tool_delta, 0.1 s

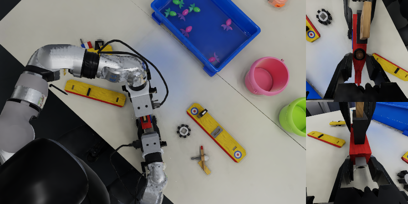R -15 865 43, -20 39 90, 98 0 21, 34. L -30 828 106, 9 92 -37, -98 0 -22, 28. Camera 905, 0 99 13, 100 0 0

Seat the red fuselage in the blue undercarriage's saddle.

R500500500500500500466 L499500503500499500472
